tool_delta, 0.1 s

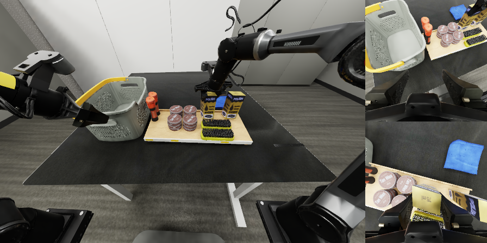R 122 266 455, -10 92 37, 97 1 23, 56. L -256 188 233, 22 80 56, 93 0 -37, 83. Camera 439, -1 68 73, 100 1 0

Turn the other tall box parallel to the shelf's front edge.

R502506503498501501486 L500500500500500500501
